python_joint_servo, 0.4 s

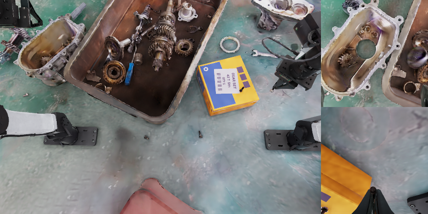R joints 15 69 50 -70 -11 50, 165 -322 98, -4 19 -98, -58 -80 -13, 5. L joints 12 77 97 -85 5 11, 270 441 295, 43 -1 -90, -1 -100 0, 98. Camera -114 6 705, 31 8 -95, 3 -100 -8
right.servo_j([0.262, 1.206, 0.865, -1.218, -0.198, 0.877])
right.gripper.move(0.005)
left.servo_j([0.209, 1.343, 1.693, -1.482, 0.095, 0.199])
left.gripper.move(0.098)

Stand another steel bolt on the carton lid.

right.servo_j([0.661, 1.031, 0.976, -1.242, 0.078, 1.092])
right.gripper.move(0.000)
